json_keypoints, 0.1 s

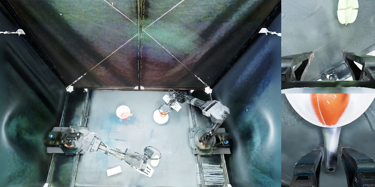R 254 -241 24, -9 10 -99, 70 71 0, 24. L -195 -21 77, -7 -9 -99, -52 -85 11, 63. Camera -226 7 1235, 45 -1 -89, 0 -100 2
{"right": {"points": [264.9, -252.4, 142.8, 238.2, -256.2, 23.8, 269.3, -224.9, 24.0]}, "left": {"points": [-187.2, -10.0, 196.0, -216.7, -56.0, 81.3, -173.6, 14.5, 72.1]}}

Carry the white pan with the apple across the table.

{"right": {"points": [266.8, -255.5, 139.9, 247.7, -251.0, 21.1, 262.0, -236.9, 21.0]}, "left": {"points": [-179.5, -11.3, 198.9, -207.4, -58.2, 84.1, -165.3, 13.6, 75.1]}}
